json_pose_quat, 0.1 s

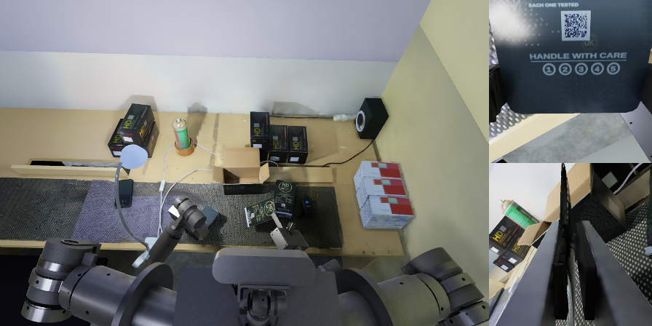R 393 -107 145, 89 43 -11, 23 -66 -72, 6. L 339 249 69, 2 -2 -100, -54 -84 0, 73. Camera -147 34 1313, 57 0 -82, 2 -100 2
{"right": {"position": [0.393, -0.107, 0.145], "rotation": [0.393, -0.734, 0.133, -0.537], "gripper": 0.006}, "left": {"position": [0.339, 0.249, 0.069], "rotation": [0.005, 0.959, -0.282, 0.011], "gripper": 0.073}}

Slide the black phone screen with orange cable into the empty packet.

{"right": {"position": [0.388, -0.089, 0.156], "rotation": [0.319, -0.708, 0.007, -0.630], "gripper": 0.001}, "left": {"position": [0.322, 0.220, 0.091], "rotation": [0.012, 0.955, -0.294, 0.027], "gripper": 0.061}}
